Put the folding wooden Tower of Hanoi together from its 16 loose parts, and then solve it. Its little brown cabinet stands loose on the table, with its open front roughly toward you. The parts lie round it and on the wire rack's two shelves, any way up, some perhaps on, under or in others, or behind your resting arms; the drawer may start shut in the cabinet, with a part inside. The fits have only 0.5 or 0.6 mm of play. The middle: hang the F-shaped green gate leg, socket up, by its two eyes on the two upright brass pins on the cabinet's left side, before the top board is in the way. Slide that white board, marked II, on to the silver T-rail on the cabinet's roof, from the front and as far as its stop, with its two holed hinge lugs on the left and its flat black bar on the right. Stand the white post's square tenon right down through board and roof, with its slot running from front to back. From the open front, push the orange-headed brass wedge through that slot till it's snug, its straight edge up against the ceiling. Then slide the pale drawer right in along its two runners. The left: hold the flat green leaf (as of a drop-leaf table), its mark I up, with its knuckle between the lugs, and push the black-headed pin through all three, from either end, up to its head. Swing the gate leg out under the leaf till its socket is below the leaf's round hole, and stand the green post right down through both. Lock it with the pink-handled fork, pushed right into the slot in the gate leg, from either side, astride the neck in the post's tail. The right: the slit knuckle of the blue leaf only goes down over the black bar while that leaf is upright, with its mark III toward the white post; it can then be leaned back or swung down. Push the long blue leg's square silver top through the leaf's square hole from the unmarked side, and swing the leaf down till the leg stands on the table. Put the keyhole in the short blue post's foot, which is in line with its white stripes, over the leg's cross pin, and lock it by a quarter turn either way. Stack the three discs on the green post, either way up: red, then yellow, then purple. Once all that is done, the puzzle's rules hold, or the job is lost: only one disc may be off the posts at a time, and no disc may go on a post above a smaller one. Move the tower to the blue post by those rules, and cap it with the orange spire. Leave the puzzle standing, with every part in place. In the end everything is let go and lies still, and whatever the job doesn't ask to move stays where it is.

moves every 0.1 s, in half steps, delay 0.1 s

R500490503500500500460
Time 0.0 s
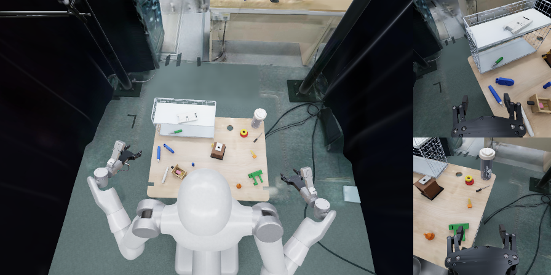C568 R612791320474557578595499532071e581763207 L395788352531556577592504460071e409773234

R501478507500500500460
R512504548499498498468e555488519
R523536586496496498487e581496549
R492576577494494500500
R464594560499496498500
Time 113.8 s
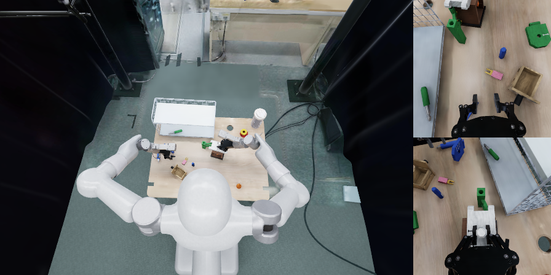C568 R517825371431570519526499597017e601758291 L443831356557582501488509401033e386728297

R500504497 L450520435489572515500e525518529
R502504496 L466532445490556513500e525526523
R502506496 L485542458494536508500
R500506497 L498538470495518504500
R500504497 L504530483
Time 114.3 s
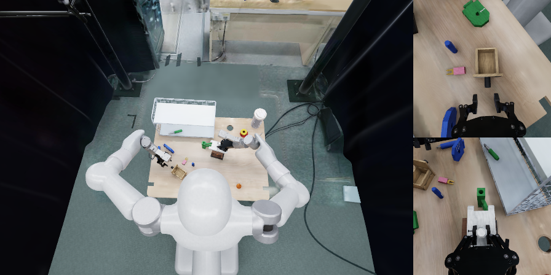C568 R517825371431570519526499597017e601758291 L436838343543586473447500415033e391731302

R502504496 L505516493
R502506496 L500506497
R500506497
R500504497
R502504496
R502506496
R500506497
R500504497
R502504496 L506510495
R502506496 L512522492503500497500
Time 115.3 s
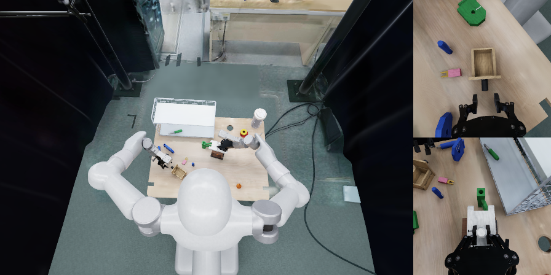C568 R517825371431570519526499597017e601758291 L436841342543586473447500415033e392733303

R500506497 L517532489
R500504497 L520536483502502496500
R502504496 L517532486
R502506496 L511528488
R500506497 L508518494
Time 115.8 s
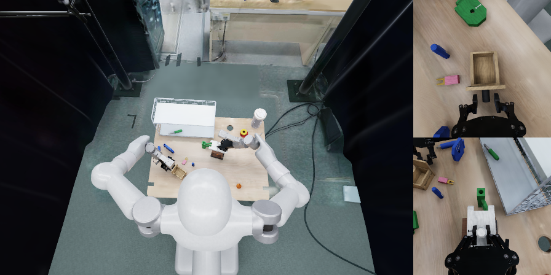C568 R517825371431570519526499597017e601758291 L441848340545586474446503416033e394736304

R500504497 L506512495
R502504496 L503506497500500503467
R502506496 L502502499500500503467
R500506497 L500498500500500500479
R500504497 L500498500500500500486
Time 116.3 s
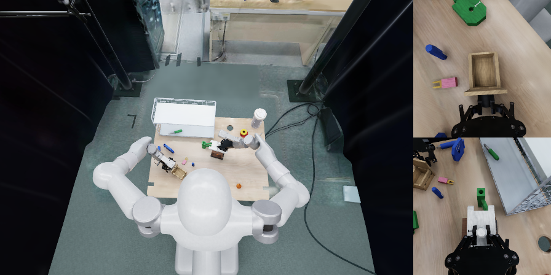C568 R517825371431570519526499597017e601758291 L441850339544586474446502416015e395738304

R502504496 L500498500500500500486
R502506496 L498498501500500500486
R500506497 L498500501
R500504497
R502504496
R502506496
R500506497
R500504497
R502504496
R502506496
R500506497 L500492500
R500504497 L501486502
R502504496 L498466501
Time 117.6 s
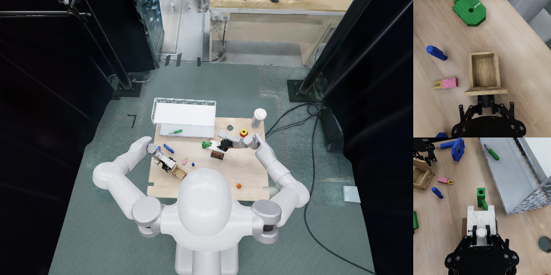C568 R517825371431570519526499597017e601758291 L441849339544586474446502416015e394736303

R502506496 L498450501
R500506497 L513434502
R500504497 L527426501
R502504496 L567434495497484484490
R502506496 L597446491494468471490e477508467
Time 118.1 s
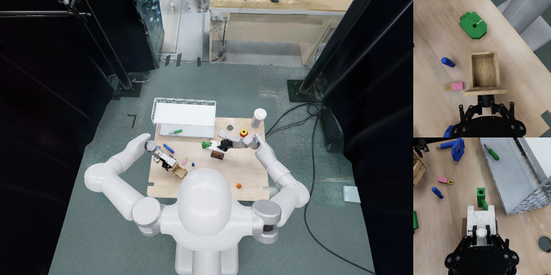C568 R517825371431570519526499597017e601758291 L448834338549584475450503413015e389731299

R500506497 L599472484487450464490e477530454
R500504497 L595490482482436457490
R502504496 L580506479481434466490
R502506496 L571510482482436473490
R500506497 L564512482484442482490
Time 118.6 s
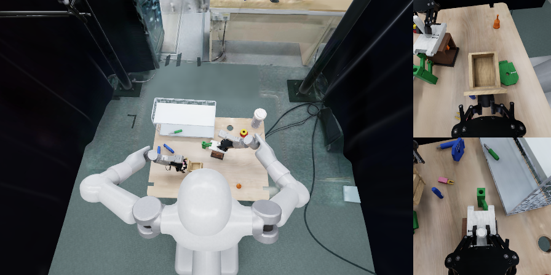C568 R517825371431570519526499597017e601758291 L472830337579561503504500400015e384736290

R500504497 L555514482482446489490
R502504496 L552510484484452493490
R502506496 L548512485485456495490e501532473
R500506497 L548512488486458499490e505536478
R500504497 L548512485484458500490
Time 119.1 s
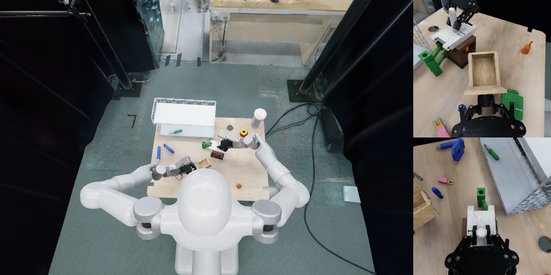C568 R517825371431570519526499597017e601758291 L484834335574559531547486413015e384743284

R502504496 L548510488486462502490
R502506496 L545512488485466505490
R502506496 L545510491485468507490
R500504497 L545510491487468509490
R502504496 L544510494488470510490
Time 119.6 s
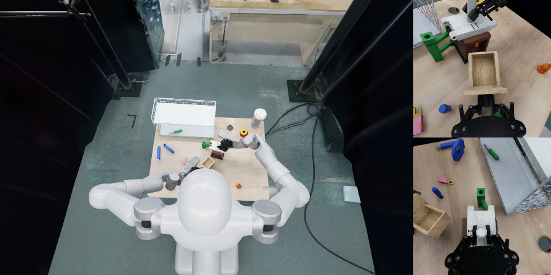C568 R517825371431570519526499597017e601758291 L495838334555570547577481439015e392755285

R502506496 L544512494486472512490
R500506497 L546512498488474513490
R500504497 L546514498487474516490e569566504
R502504496 L542518503488474520490e582566504
R502506496 L544520505488474520490
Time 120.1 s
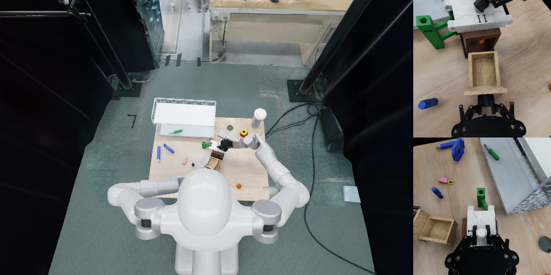C568 R517825371431570519526499597017e601758291 L503843333532581549591488460015e406767288

R500506497 L539518512493480519490
R500504497 L531518515494484518490
R502504496 L519514516496488514490
R502506496 L512508514499494508490
R500506497 L502504509
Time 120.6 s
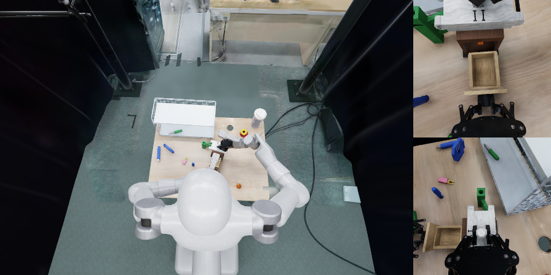C568 R517825371431570519526499597017e601758291 L509847336514587548596500473015e423775290

R500504497 L501500504e506506492
R502504496 Le502506490
R502504496
R500506497
R502506496
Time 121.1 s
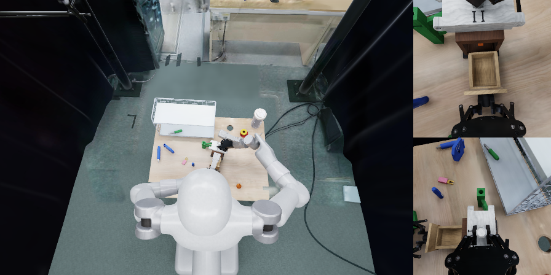C568 R517825371431570519526499597017e601758291 L509847337513587548596500473015e424776289

R502504496
R502504496
R500506497
R502506496 L494500500
R502504496 L492500499503502500490
R502504496 L493500504
R500506497 L500502503
R500506497 L504502507
R502504496 L503500510
R502504496 L505498512
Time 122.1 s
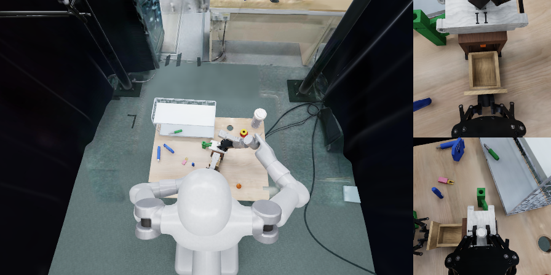C568 R517825371431570519526499597017e601758291 L508847338513586549596501472015e424776289

R502506496 L505498512e503504495
R502506496 L505500512e505506493
R500504497 L503500510
R500504497 L502500506
R502506496
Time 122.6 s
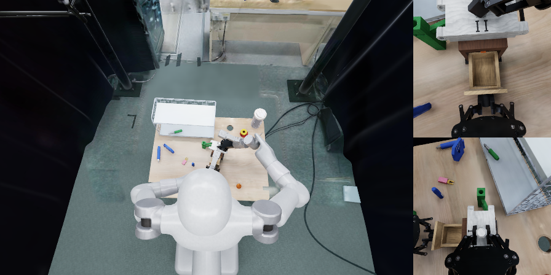C568 R517825371431570519526499597017e601758291 L509847341513586549596501472015e425777289

R502506496
R502504496
R502504496
R500506497
R500506497
R502504496
R502504496
R502506496 L500500503
R502506496 L502500506
R500504497 L503500513
R500504497 L504500517
R502506496 L506500519
R502506496 L506498519
